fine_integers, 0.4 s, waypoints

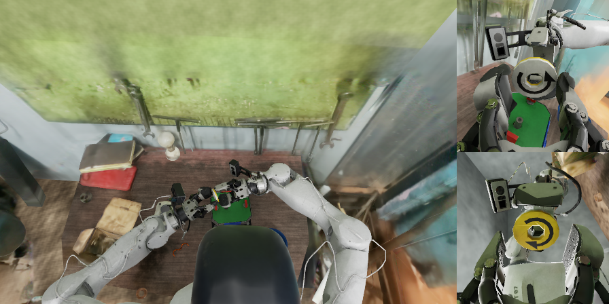R 423 41 257, -25 96 -8, -31 -15 -94, 73. L 416 61 256, 49 -85 20, -85 -41 34, 51. Camera 78 20 1211, 49 -1 -87, 1 -100 2
42262,4109,25656,-16642,733,4551,7321,41590,6061,25557,14389,-5204,14367,5102

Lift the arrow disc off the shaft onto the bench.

43248,1578,25160,-17464,568,4374,7408,41681,8230,24350,15302,-5601,13984,1060
